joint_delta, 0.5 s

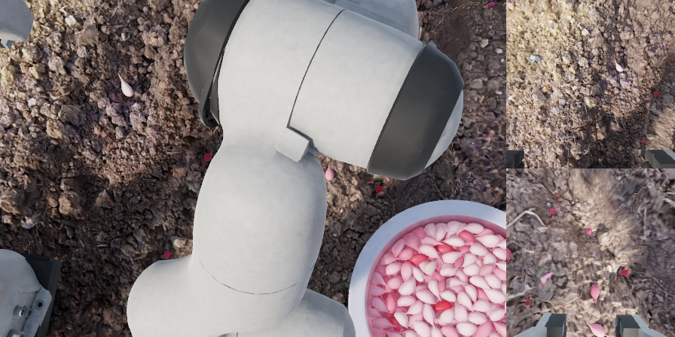R joints -6 22 -15 -152 -3 174 80, 374 -372 146, -3 -10 -99, -78 -62 8, 33. L joints -1 -38 0 -160 0 121 45, 326 205 419, -2 0 -100, -1 -100 0, 78. Camera -9 -225 1161, 26 3 -96, 13 -99 0

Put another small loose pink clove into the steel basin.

R576665644581543586707499
